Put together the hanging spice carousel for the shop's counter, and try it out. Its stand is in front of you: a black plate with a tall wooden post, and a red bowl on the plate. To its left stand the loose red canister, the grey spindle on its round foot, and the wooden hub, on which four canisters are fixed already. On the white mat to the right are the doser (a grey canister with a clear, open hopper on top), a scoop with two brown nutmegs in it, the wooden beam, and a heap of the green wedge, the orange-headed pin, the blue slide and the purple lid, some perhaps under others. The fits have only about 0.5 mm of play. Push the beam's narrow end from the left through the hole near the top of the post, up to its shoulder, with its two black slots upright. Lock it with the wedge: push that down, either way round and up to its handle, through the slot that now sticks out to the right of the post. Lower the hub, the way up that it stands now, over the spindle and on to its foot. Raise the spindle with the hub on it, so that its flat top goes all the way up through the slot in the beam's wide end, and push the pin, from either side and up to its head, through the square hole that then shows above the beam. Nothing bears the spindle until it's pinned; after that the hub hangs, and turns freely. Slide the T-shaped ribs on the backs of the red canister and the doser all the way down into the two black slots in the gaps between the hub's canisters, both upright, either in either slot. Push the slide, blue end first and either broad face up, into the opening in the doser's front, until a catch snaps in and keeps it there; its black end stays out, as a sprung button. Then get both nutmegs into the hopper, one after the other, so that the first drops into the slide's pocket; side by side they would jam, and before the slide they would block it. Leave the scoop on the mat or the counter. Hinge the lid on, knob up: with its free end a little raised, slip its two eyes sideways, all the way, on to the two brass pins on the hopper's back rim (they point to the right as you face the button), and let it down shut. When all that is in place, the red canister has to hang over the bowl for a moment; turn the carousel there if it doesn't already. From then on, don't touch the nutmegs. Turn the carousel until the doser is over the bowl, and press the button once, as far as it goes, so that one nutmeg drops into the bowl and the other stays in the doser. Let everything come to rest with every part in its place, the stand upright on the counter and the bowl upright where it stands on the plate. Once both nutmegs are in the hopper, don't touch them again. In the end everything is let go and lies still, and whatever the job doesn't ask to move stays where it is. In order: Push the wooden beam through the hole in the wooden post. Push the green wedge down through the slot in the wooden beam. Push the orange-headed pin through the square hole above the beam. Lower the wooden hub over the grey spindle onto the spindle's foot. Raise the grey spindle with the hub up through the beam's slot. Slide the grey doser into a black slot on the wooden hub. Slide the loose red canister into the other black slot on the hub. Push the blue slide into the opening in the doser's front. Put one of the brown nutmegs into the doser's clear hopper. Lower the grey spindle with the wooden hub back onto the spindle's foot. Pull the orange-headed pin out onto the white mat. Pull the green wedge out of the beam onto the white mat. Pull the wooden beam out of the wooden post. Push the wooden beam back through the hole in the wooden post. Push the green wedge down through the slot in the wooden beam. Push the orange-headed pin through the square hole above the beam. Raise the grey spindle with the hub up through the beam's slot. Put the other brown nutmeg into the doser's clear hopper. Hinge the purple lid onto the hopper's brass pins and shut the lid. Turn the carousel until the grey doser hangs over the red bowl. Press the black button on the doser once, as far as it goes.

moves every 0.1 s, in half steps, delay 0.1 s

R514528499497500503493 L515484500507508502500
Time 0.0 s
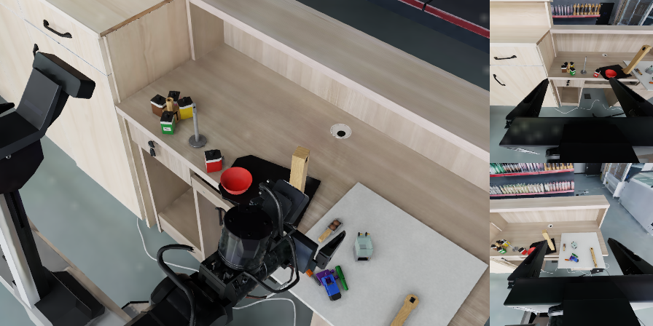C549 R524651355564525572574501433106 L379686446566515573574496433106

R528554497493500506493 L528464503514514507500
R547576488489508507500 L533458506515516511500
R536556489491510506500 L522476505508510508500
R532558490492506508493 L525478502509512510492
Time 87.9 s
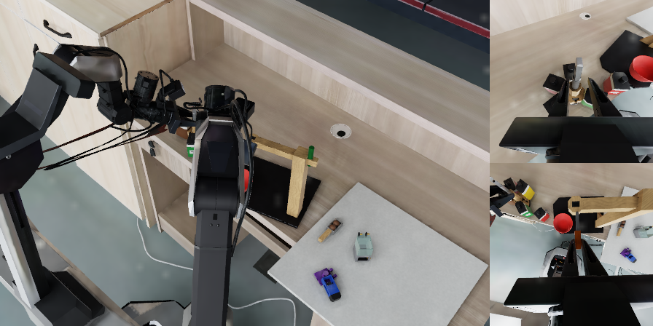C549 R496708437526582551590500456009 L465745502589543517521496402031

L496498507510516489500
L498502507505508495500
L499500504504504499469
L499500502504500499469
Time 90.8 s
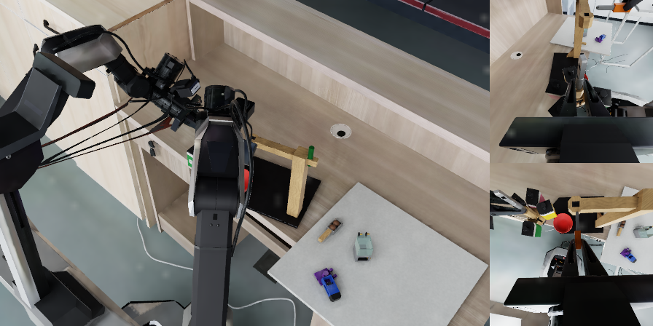C549 R496708437526582551590500456009 L478723467580539455452496412012

L531498451502526493490
L545498456500518494490
L555498464502514493490
L546494470504510493490
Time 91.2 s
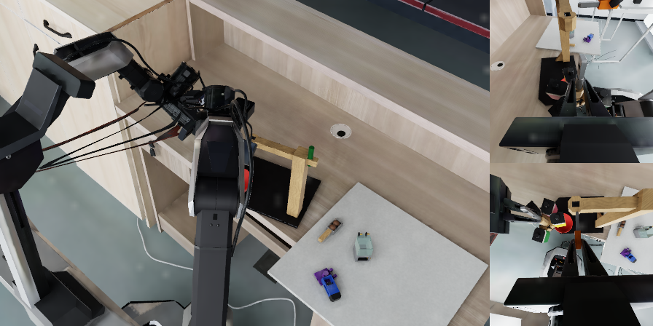C549 R496708437526582551590500456009 L485726459574538444441495419012

L541494475502506493490
L542494485502502493490
L542494487502502493490
L528488489
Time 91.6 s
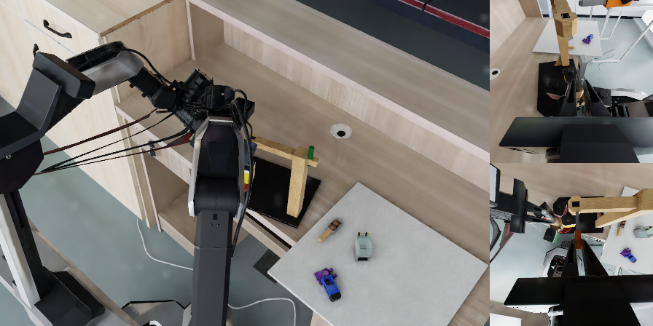C549 R496708437526582551590500456009 L491728455573539443439498420012

L525486492
L523488494
L523490492
L522490490
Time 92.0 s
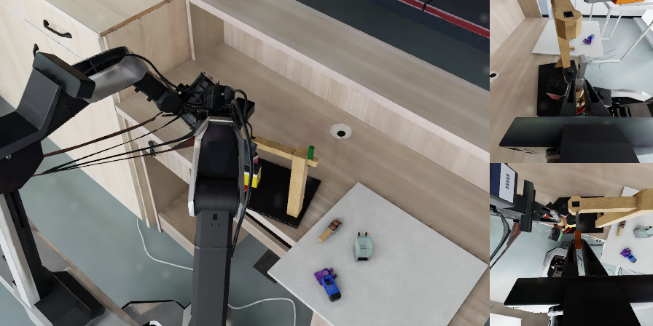C549 R496708437526582551590500456009 L494730454573539443439497421012

L523488492
L521484495
L519484495
L517484496
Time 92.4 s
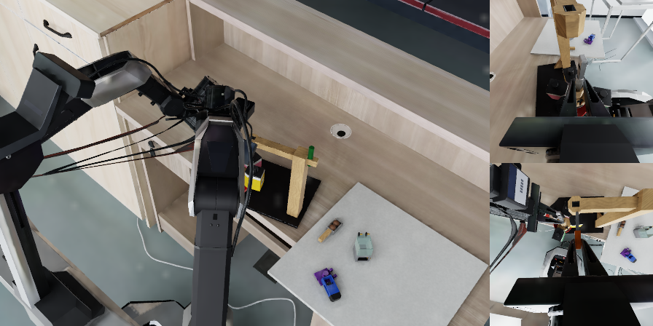C549 R496708437526582551590500456009 L496731453573539443439498421012

L513482495
L511480495
L510480498
L510480498
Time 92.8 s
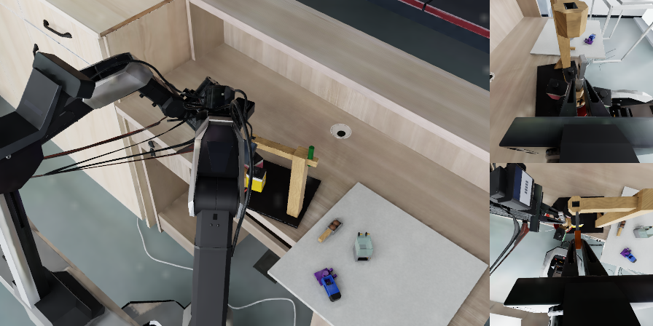C549 R496708437526582551590500456009 L496732453572539443439498421012

L510478498
L510478498
L508480500
L506484500
L502490500
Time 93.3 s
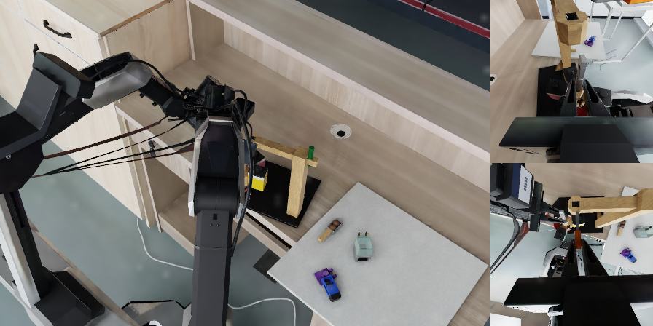C549 R496708437526582551590500456009 L498730453573538443439499421012

hold
hold
hold
hold
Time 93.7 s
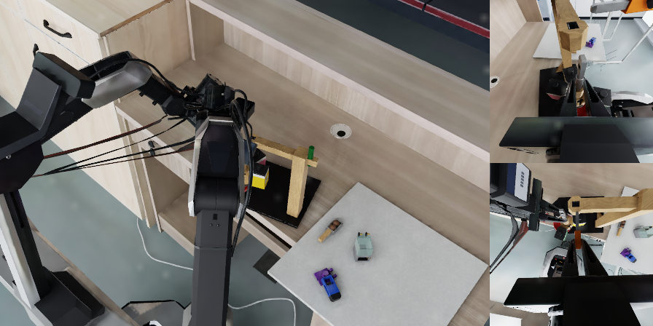C549 R496708437526582551590500456009 L498729452573537443439499421012

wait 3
L505510497498502500490
L509516494498504499490
L517516494
L519512493
L516504496
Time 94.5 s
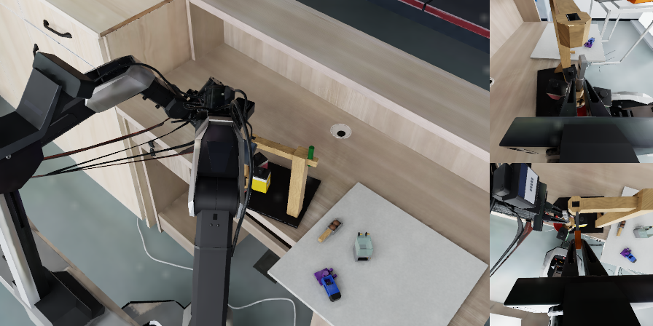C549 R496708437526582551590500456009 L500731451572536441437498422012

L516500498
L516502500
L516504498
L510504498
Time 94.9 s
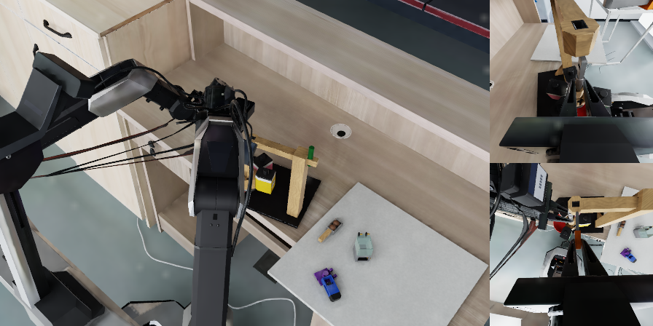C549 R496708437526582551590500456009 L503731450572536441437498422012

L508502498
L506502500
L509500502
L510498500
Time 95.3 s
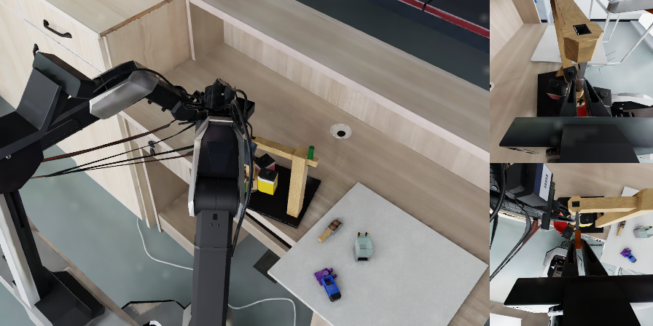C549 R496708437526582551590500456009 L504731450572536441437498422012

L508500500
L504502501
L500504502
L501504504
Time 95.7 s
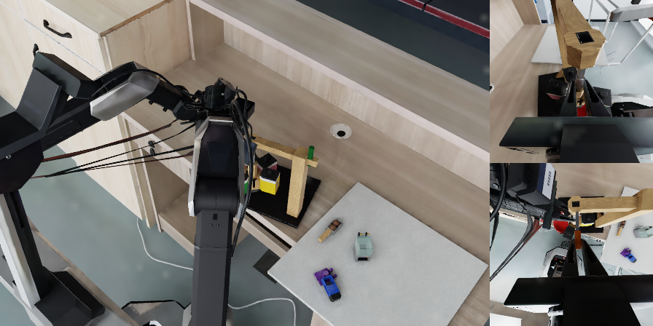C549 R496708437526582551590500456009 L505730450572536441437498422012

L501504504
L501504504
hold
hold
hold
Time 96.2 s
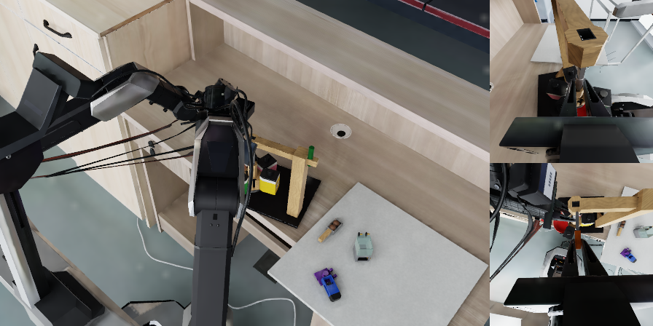C549 R496708437526582551590500456009 L505731450572536441437498422012

hold
L499496502
L500494500
L500492500
L500490502
L500488502
L500488502
L500484502
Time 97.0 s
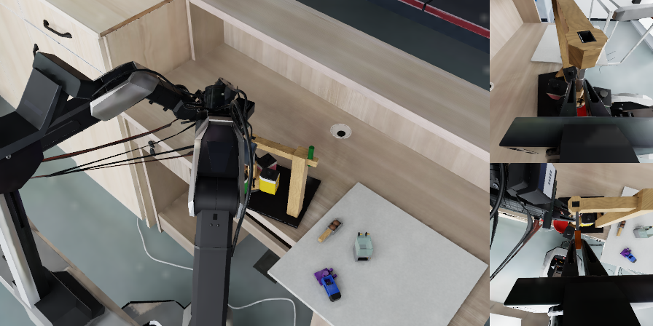C549 R496708437526582551590500456009 L505730450572536441437498422012

L500480502
L500480502
L500480502
L500476502
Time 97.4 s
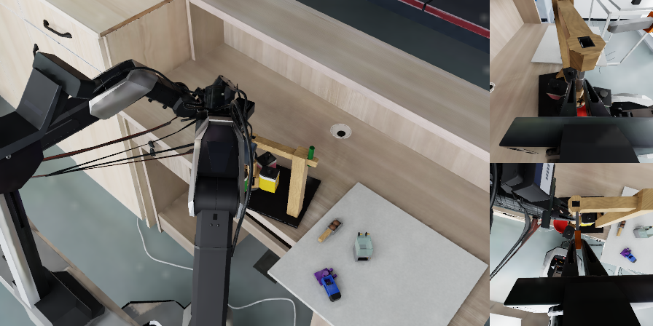C549 R496708437526582551590500456009 L504728450572537441437497422012

L502476501
L502478501503500497490
L500480502
L500480500
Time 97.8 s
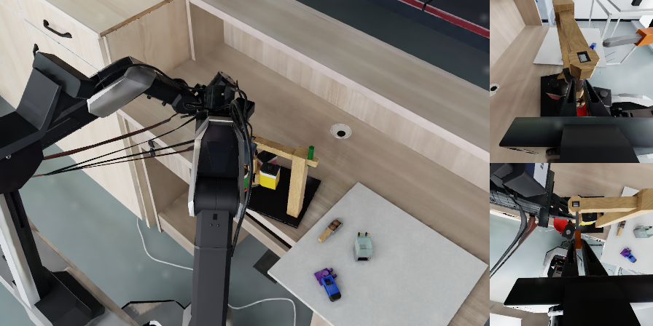C549 R496708437526582551590500456009 L505725450572537442438498422012

L500478500
L500478500
L502484500
L502486500
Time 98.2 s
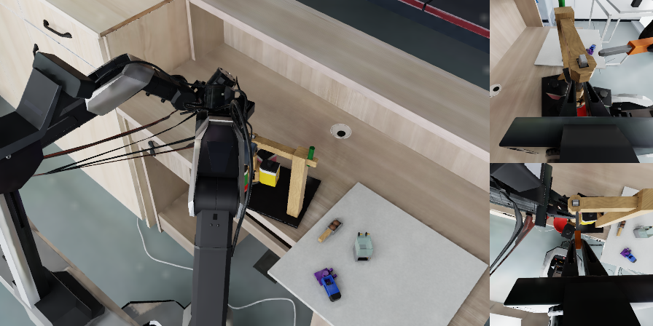C549 R496708437526582551590500456009 L505723450572537442438498422012

L502486500
L500488500
L502490500
L502492500
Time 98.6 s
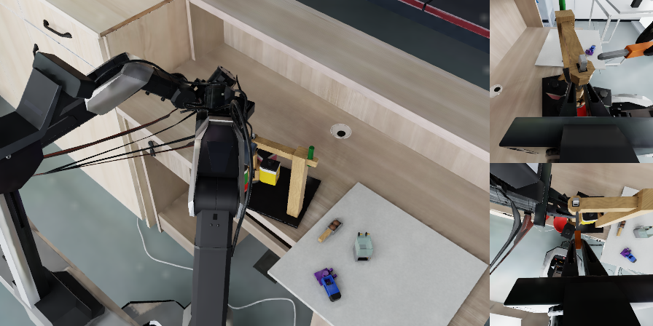C549 R496708437526582551590500456009 L505722450572537442438498422012

L500494500
L500496500
L500496500
L500496500
L500496500
hold
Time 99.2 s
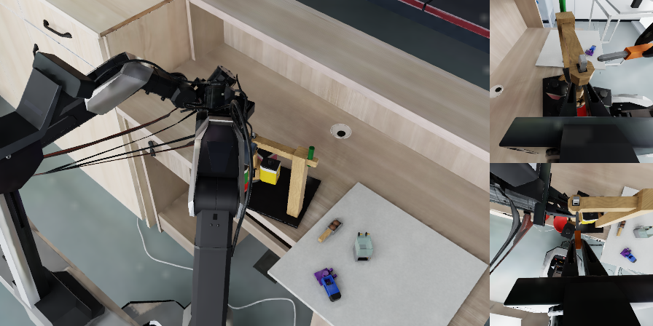C549 R496708437526582551590500456009 L505721451573537442438499422012

hold
hold
R501502506
R503504512
R505506513
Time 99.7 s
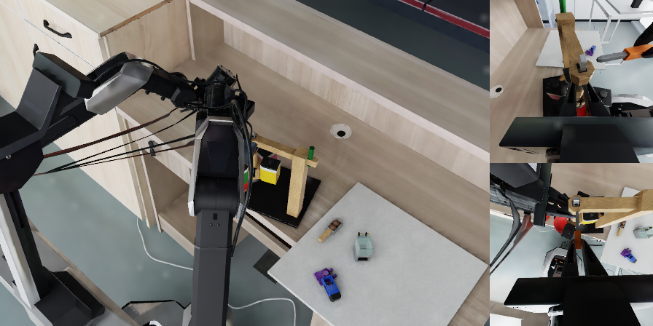C549 R496708438526582552590500456009 L505721451573537442438499422012

R507508511
R506506509
R506504507
R506502507
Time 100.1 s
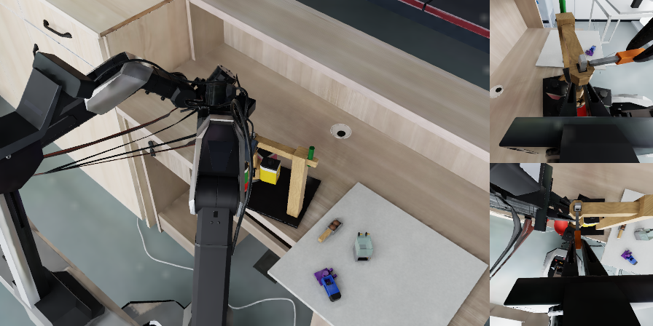C549 R497709440526582552590500456009 L505721451573537442438499422012

R505502505
R505502503
R502504500
hold
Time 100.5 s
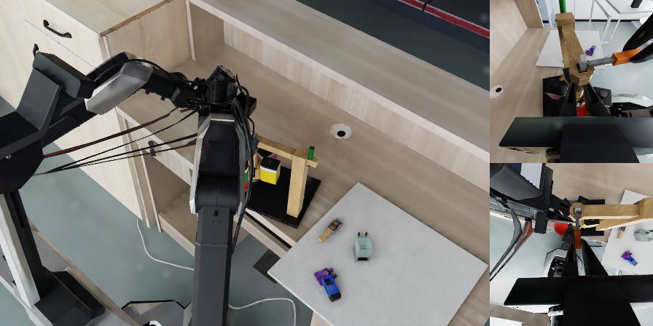C549 R497709441526582551590500456009 L505721451573537442438499422012

hold
hold
R502502500
R502502500
R502502501
R503502503
R503502503
R503500503
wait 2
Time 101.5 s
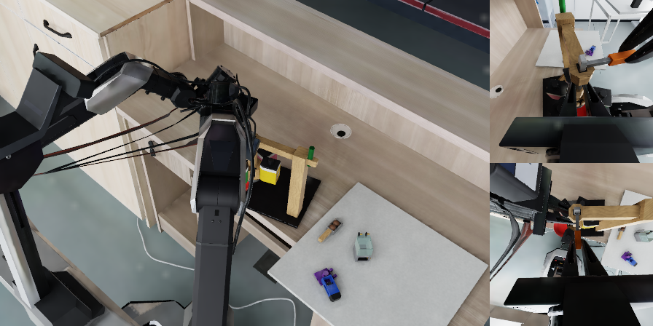C549 R498709441526582551590500456009 L505721450573537442438499422012

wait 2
R504500507
R507498513
R507500513
R507500513500502498491
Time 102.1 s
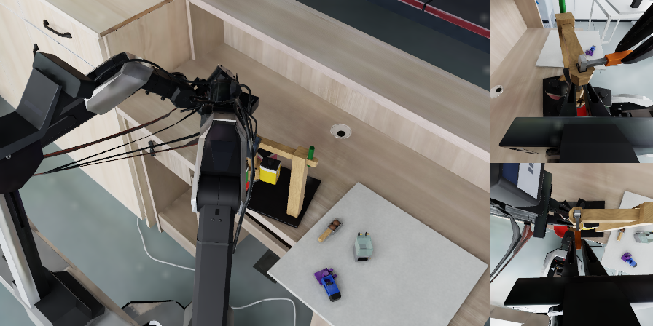C549 R499709443525582551590500456009 L505721450573537442438499422012

R505500513
R503500514
R502500510
R502500508
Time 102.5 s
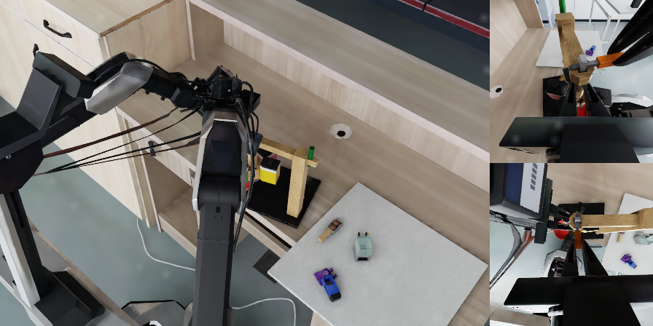C549 R499709445526582551590499456009 L505721450573537442438499422012

R501500506
hold
hold
hold
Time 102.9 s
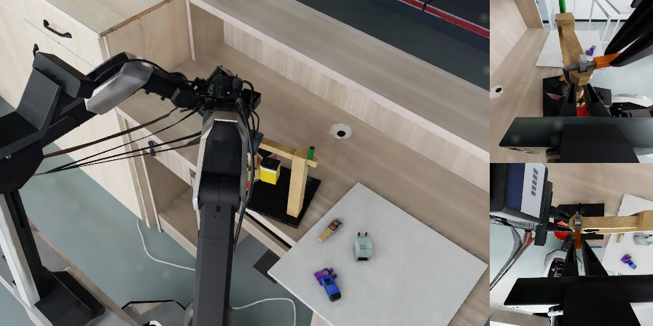C549 R500709445526582551590499456009 L505721450573537442438499422012

R500500500500500500514 L500500500500498500514
R500500500500500500513 L500500498500498500513
R500500500500500500510 L500502498499498502510
L497516497
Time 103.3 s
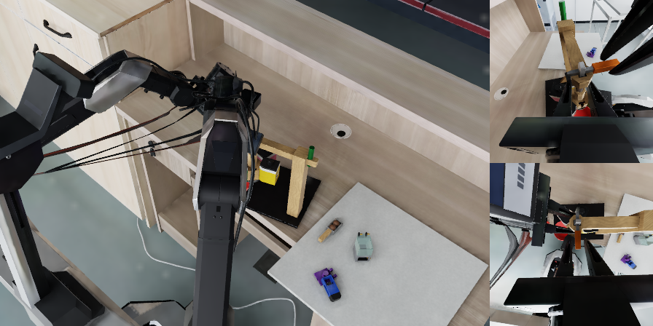C549 R500709445526582550590499456021 L505719451573536442438501422024

L498514499
L500512498
L500510498
R502480483502498500500 L477500516
R504460466504494499500 L455488534
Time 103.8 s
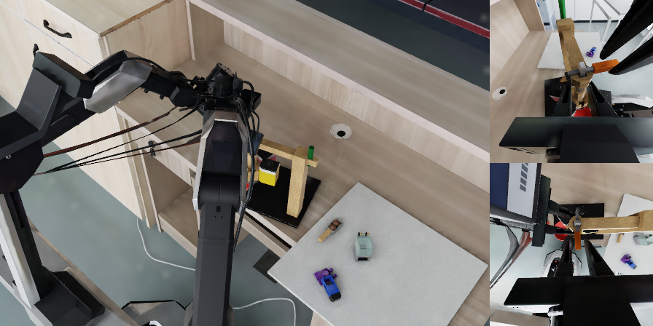C549 R500709445526582550590499456021 L505719450573536442438500422024

R507446455506494500500 L440482548
R528462454514490499500 L447494550503486503500
R548492451518484498500 L458512537502478508500
R561514439514484499500 L460526522500476510500
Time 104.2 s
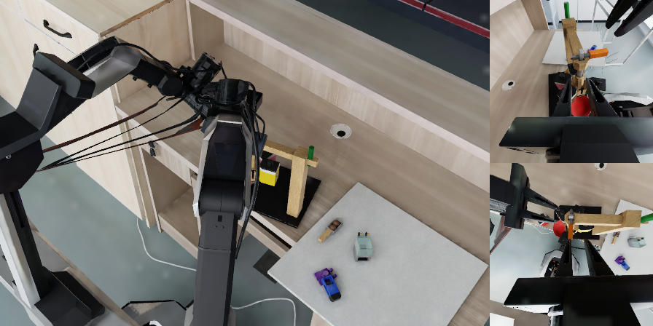C549 R502704439522578558593500464021 L496716458576536446442501419024

R545512456506494499500 L474520513498484509500
R544510462508494498500 L472520513498484509500
R545514466514486499500 L472520519500480506500
R561530448510488498500 L466522521500476508500
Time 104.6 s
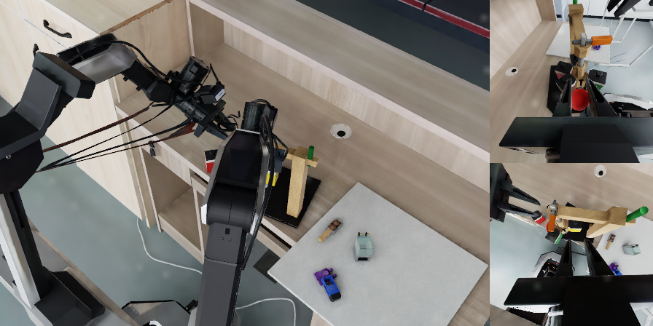C549 R511707431516573567597502475021 L492719460581539457453500412024

R546522462 L475520515500484508500
R542522471504498499500 L474520513500486506500
R545528474508492500500 L472524519500480506500
R561544462506494500500 L466532521498476509500
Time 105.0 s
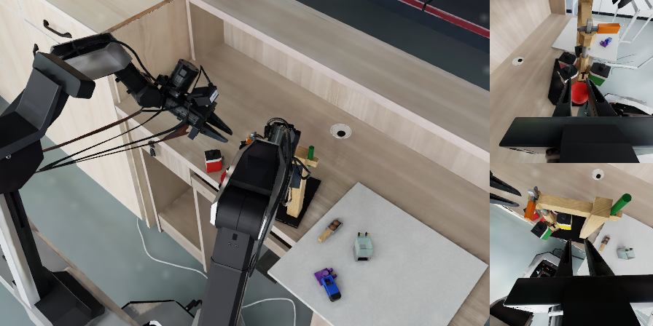C549 R520711426512568572598501482021 L488722463584542467464499407024

R546536468 L474526513498484509500
R544540470498498500506 L474526513500486506500
R546540476502494500506 L472528519500480506500
R563552470502496501500 L464538521498476509500
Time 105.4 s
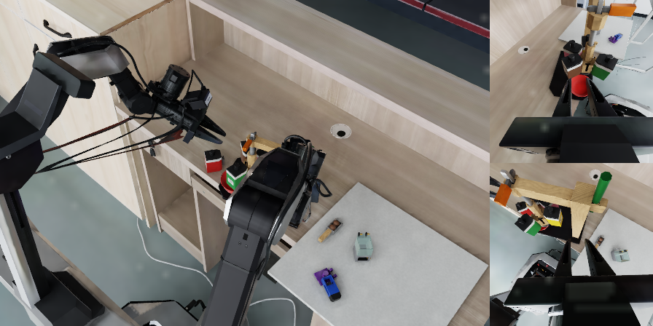C549 R529717421510566575599501486026 L484727466586545477475499403024

R541542475 L474528513498486509500
R543540475500500502507 L474532511498486509500
R548540478504494499507 L471540517500480508500
R565550471504496499500 L463550517498478509500
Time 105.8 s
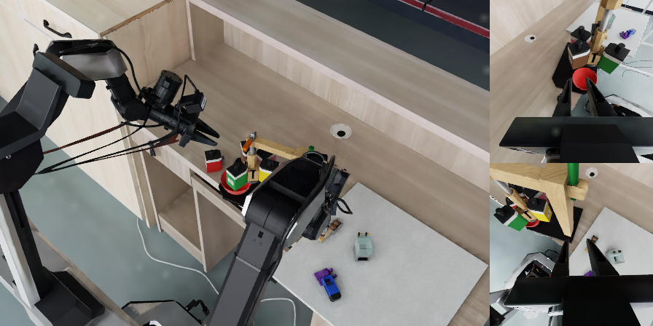C549 R536722418508564577599501489031 L480730468587547486485499401024

R544540477 L474538511498486507500
R542538479500500502507 L474540511498486509508
R547536480504494501507 L471542516500480508508
R564546474504496499500 L465550517498478509505
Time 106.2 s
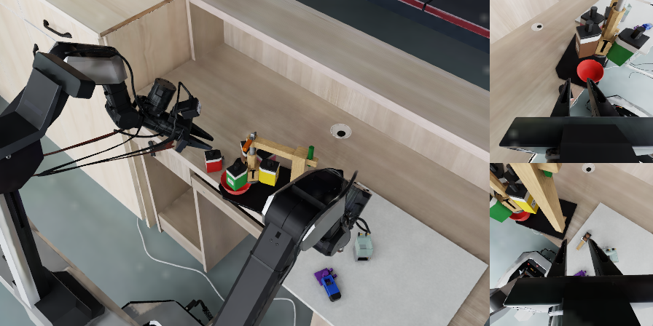C549 R546729414504561579600501494039 L476737471587550498498500400031

R544538477 L473540509496486507500
R542538479500498502506 L476538510498486507513
R547538480504492501506 L473538515500482506512
R560544475504496501500 L470542514500482508507
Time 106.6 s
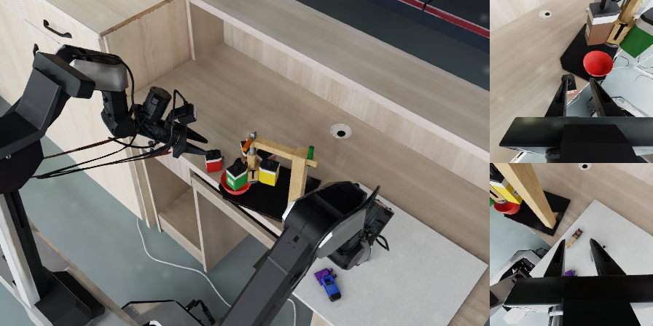C549 R555735411502559581600499498044 L473742473585552507508500400043

R543540475 L473538509498488509500
R532534480500500502507 L481528507497490505508
R527526485502496501507 L484522508497490505508
R528526487 L483520506499492504505
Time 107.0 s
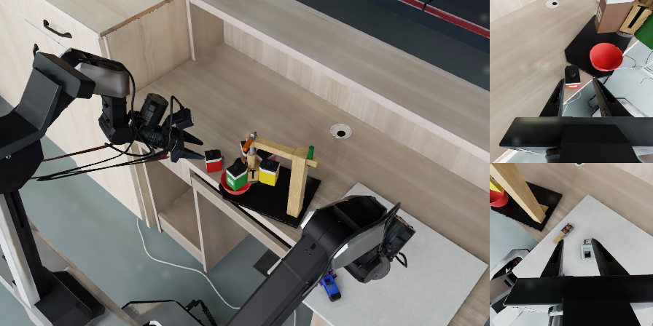C549 R563741408500557582600499500051 L470747475583554512515500401051

R525524485500500502500 L484520504499494504500
R518520489 L485518506497494505500
R515516492500498500500 L487516505497494505500
R513512493 L487514505499494504500
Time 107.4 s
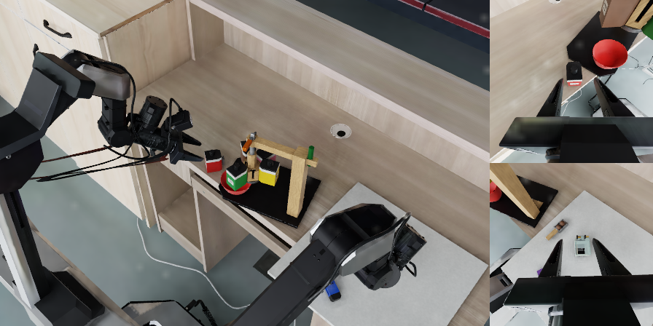C549 R567744406500557582600499501051 L469748475583555514517500401052

R511512493 L486516503499496504500
R509510494500500502500 L488514503
R507510496 L489514505497496503500
R507508496500498502500 L487514505497494503500
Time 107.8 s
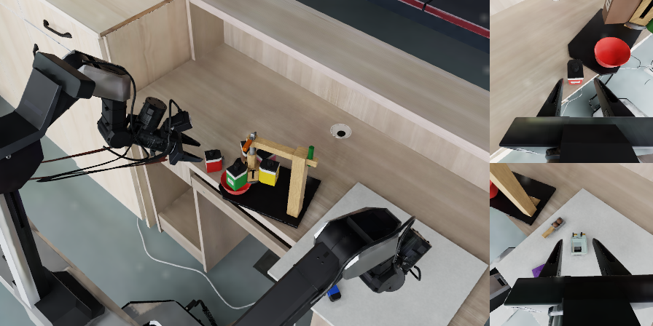C549 R569745405499556583600499502051 L468750475582555515518501402052

R505506497 L489514505499494502500
R503504497 L488512503
L490510502
L492510502
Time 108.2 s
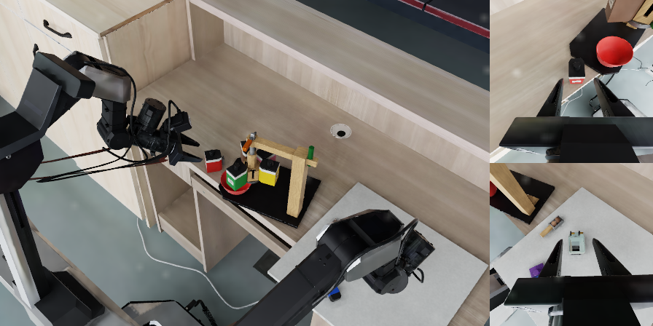C549 R570746405499556583600499502051 L468750476582555517520501402052

L492508502
L492508502
L494506501
L494504501
L496504501
